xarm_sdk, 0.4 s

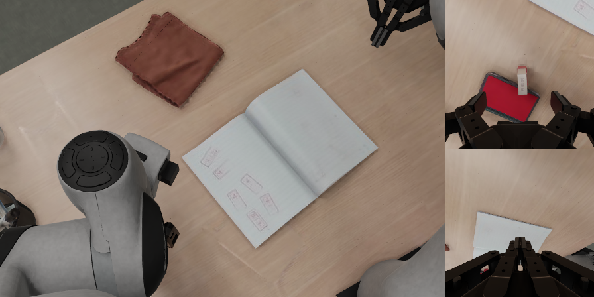R 392 -438 133, -29 50 -82, -87 -50 1, 1. L 301 77 103, 2 2 -100, -81 -59 -3, 85. Camera 81 40 928, 30 -16 -94, -48 -88 0
right.set_servo_cartesian([392.3, -437.9, 133.5, 179.6, 35.2, -60.3])
right.set_gripper_position(13)
left.set_servo_cartesian([300.8, 77.2, 103.0, -178.4, 0.0, -53.8])
left.set_gripper_position(845)

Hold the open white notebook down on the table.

right.set_servo_cartesian([392.4, -437.8, 133.7, 179.6, 35.2, -60.3])
right.set_gripper_position(0)
left.set_servo_cartesian([300.7, 80.6, 74.0, -178.0, -0.4, -54.8])
left.set_gripper_position(415)
